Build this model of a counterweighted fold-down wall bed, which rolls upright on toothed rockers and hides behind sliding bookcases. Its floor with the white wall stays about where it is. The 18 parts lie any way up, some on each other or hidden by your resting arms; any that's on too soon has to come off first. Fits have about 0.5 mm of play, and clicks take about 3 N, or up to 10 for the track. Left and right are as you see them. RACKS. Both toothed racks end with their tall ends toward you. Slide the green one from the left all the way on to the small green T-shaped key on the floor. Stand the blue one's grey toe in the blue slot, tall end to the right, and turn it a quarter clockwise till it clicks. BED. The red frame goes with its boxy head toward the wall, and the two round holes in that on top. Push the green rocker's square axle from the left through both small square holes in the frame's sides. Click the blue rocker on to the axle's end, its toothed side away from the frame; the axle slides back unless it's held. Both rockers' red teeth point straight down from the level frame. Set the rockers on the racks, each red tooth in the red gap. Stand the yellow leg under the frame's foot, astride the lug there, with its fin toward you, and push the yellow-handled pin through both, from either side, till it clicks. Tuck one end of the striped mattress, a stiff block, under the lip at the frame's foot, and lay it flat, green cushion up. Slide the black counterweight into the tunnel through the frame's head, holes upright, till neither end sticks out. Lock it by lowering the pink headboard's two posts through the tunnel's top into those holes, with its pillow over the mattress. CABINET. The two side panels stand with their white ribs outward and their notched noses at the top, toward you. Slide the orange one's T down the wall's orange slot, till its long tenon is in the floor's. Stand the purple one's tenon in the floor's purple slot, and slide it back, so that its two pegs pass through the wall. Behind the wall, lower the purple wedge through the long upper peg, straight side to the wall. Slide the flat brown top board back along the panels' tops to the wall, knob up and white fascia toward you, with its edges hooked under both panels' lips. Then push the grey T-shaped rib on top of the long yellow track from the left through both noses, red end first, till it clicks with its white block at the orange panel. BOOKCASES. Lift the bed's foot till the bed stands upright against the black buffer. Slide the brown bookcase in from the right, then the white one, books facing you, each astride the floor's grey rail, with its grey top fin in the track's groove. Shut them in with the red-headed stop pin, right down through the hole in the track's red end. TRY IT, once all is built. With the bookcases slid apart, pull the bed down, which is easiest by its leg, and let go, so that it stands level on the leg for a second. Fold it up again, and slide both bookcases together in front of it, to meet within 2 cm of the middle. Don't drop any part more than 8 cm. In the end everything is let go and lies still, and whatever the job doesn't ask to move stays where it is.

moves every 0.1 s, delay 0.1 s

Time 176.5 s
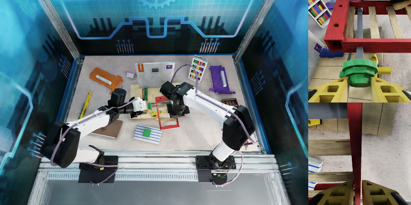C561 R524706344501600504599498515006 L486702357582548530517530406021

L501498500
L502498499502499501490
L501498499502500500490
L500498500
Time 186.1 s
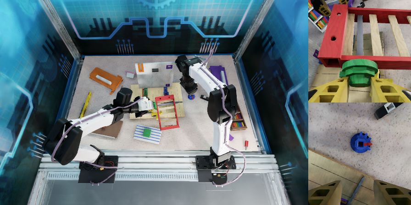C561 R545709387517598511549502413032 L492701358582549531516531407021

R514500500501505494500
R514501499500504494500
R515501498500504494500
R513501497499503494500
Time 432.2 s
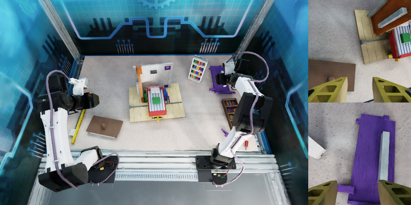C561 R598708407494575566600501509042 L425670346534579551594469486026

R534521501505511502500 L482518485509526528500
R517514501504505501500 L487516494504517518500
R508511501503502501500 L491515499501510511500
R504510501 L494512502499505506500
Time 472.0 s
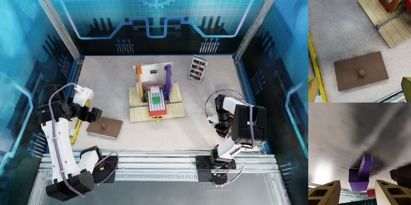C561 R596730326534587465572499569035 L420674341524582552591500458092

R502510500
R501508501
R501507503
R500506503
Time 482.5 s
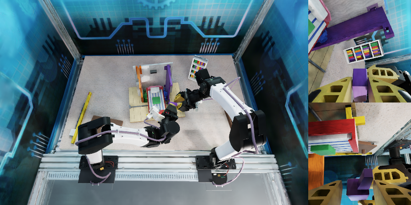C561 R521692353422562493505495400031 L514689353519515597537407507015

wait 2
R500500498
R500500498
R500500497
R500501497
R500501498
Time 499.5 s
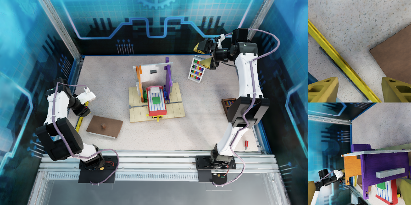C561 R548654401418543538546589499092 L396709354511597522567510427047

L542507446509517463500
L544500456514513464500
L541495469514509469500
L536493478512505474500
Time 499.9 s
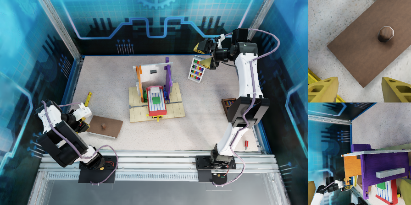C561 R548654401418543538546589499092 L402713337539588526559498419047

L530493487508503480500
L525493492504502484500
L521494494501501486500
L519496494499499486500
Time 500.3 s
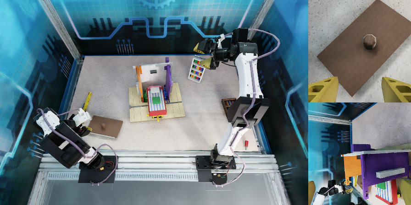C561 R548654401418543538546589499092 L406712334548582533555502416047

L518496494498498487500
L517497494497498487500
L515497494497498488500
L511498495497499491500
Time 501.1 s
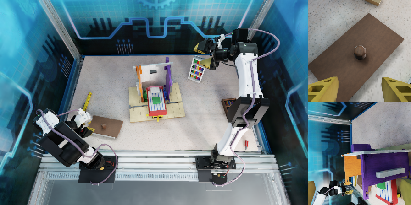C561 R548654401418543538546589499092 L410711333557576532555494417047

hold
hold
hold
L504509506500499501500
L509517511501498501500
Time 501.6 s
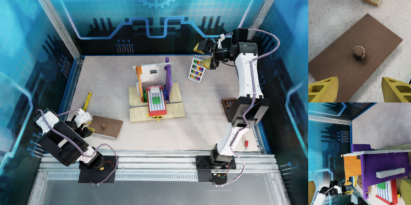C561 R548654401418543538546589499092 L411711333557576532555493417047

L514525514
L512527518503497502500
L503518518504496504500
L500515520505496504500
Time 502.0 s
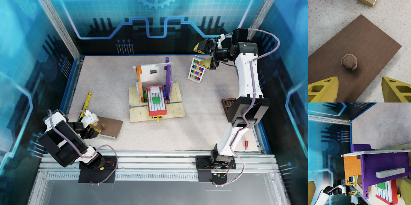C561 R548654401418543538546589499092 L417718333560575528554488417047

L500514520506496504500
L502514517505497504500
L501513516505497504500
L499510517505498504500
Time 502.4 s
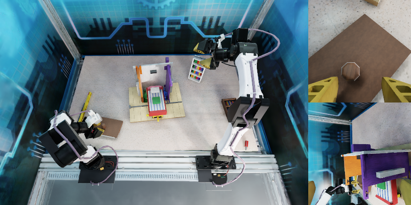C561 R548654401418543538546589499092 L420723335559575529555488418047

L499509516506498504500
L499508515505498503500
L500508512505499502500
L501508512505500502500
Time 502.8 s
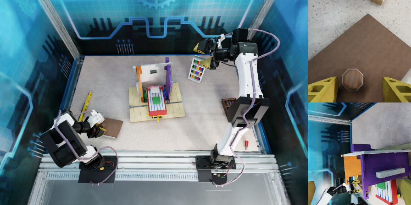C561 R548654401418543538546589499092 L421725337558575530556489418047

L502508510504500502500
L501506510504500502500
L499504510505500502500
L497503510505499502500
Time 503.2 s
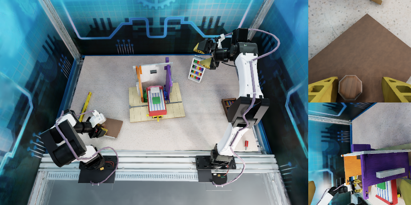C561 R548654401418543538546589499092 L423727337559575530555489417047

L497502509504499502500
L498502508504500502500
L498502508504500502500
L498501507504500502500
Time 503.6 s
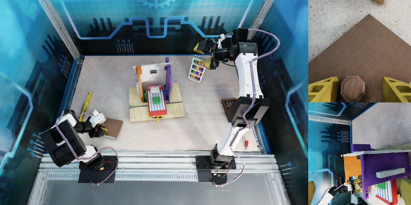C561 R548654401418543538546589499092 L423727338558575531556491417047

L498501505503500501500
L498500504
L499500502
hold
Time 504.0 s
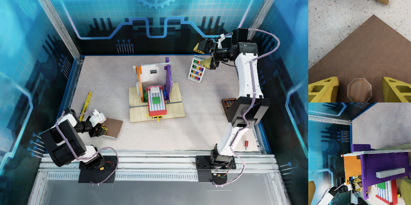C561 R548654401418543538546589499092 L422727340557575533556494417047

hold
hold
L500500500500500500460
L500500500500500500460
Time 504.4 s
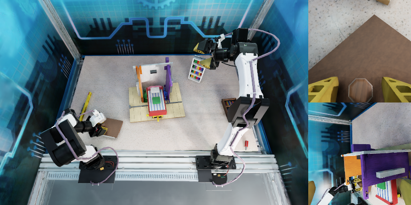C561 R548654401418543538546589499092 L422727340557575533556494417037

L500500500500500500473
L500500500500500501479
L500500500500500501479
L500500500500500501479
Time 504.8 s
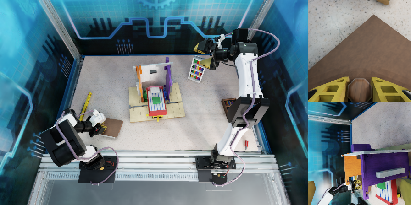C561 R548654401418543538546589499092 L422727340557575533556494417022

hold
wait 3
R492497490500501502500 L500492498499499500490
R485493480500502503500 L501484496497499499490
R473495456501502507500 L501475497496500500490
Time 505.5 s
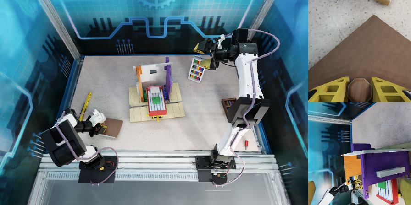C561 R547654399418543537545589497092 L422727340557575533556494417022

R464493440504501509500 L501468500495500502490
R463503428506501512500 L508461509494504507490
R466508428508501513500 L516458513492507512490
R474516440507501513500 L528449515493508516490
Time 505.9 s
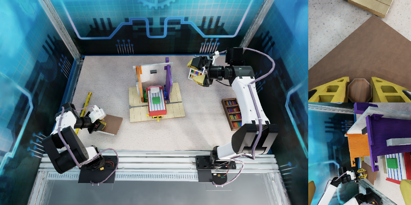C561 R536657374415538536538592494092 L425717343556577531552496415022

R480518452506500513500 L533443514494506519490
R487515472506500510500 L539436506498502518490
R491513482505499507500 L540433501501498517490
R493503495506499505500 L539432490504494514490
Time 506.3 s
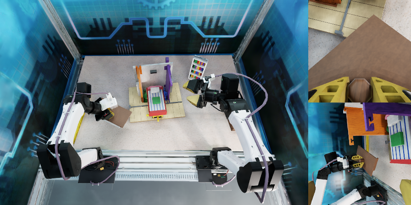C561 R530665355412529537529596494092 L441698348548585523537505407022

R495500501506499503500 L536431485507492511490
R496498503505499502500 L530429478510491506490
R497499503504499502500 L526428474512490501490
R498500503503499501500 L523428473512487495490
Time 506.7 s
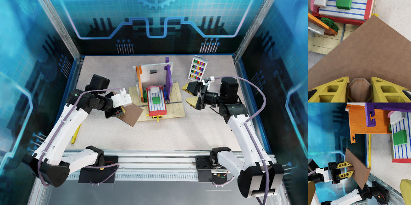C561 R529665354411526538526596496092 L458676341544585528531515406022

R498501502503499501500 L523429474512485491490
R498500502503499501500 L530454498507476489490
R498500501 L537477522503468487490
L545499540500462487490
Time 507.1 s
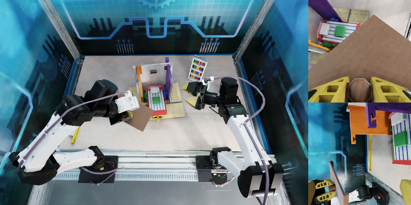C561 R529666354411524538526597498092 L470658329550579535536517408022

L556504549501461484490
L560504545503464481490
L557500541505466478490
L552496546507472478490
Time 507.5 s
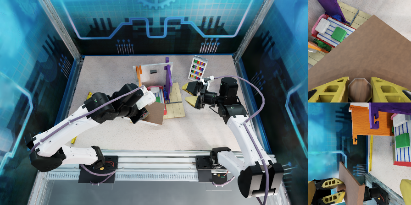C561 R529665355411523538525597500092 L486666335543580541561507421022

R500502500 L548497553507477480490
R500502500 L533498554508483486490
L520496551509488491490
L509490540509491493490
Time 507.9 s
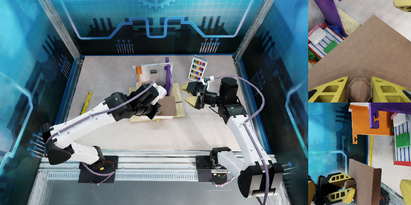C561 R529665354410523538525597500092 L498671344544577547574499433022

L507486529509494494490
L507486521509496495490
L507487519508496496490
L506488519508496496490
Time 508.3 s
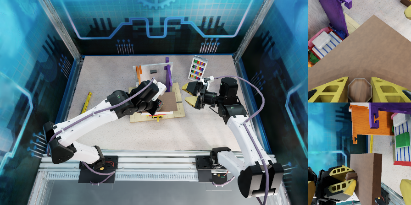C561 R529665354410523538525597500092 L498671348544575549576498435022

L506488519508496496490
L505488518508496496490
L503490514506497497490
L502492509505498498490
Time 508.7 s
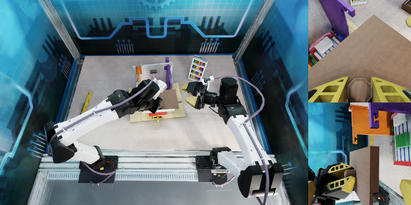C561 R529665354410523538525597500092 L499670351545572553577499437022

L501495505
L501497502
hold
hold
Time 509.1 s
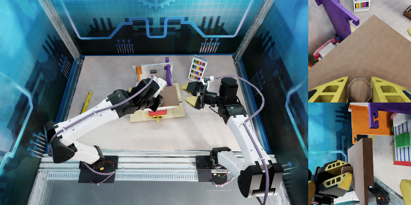C561 R529665354411523538525597500092 L499668353545569556579500438022

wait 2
L500503503
L500507508500501501490
L499508512
L499509513
L500508507499501500490
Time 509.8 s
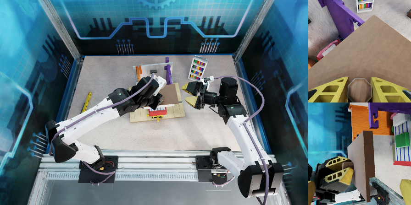C561 R529665354411523538525597500092 L499669356543569558579502439022

L501506501
L503506497498502499490
L502507497497502499490
L502507498497502500490
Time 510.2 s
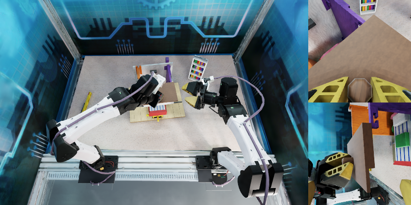C561 R529665354410523538525597500092 L498669359543568559580503440022

L502507498497502500490
L502508498497502500490
L502507497497503499490
L502506498497503499490
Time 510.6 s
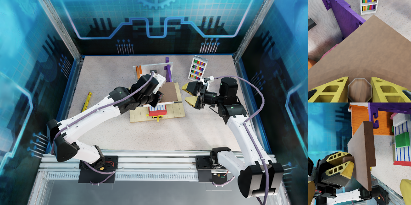C561 R529665354410523538525597500092 L498670359542568559580503440022

L502505497497503499490
L502505500497503499490
L503505503497504499490
L503505504497504499490
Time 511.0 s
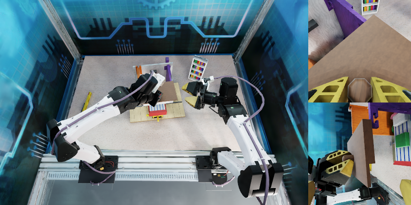C561 R529665354410523538525597500092 L498669360542568560580503440022

L504504504497503499490
L503505503497503500490
L503505504497503500490
L502505503497503500490
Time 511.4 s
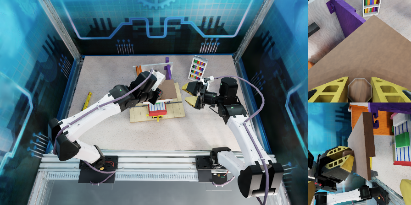C561 R529665354410523538525597500092 L498670363543568560580503440022

L501505500496502500490
L501505498496502500490
L501504496496502500490
L501502495497502500490
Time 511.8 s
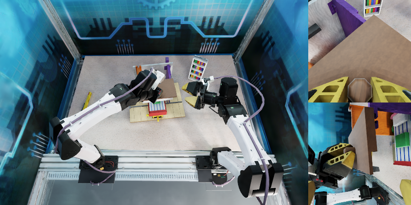C561 R529665354410523538525597500092 L498671365542568560580503440022

L501501495497502500490
L501501495497502500490
L501501495497502500490
L501501495497502500490
L500502497
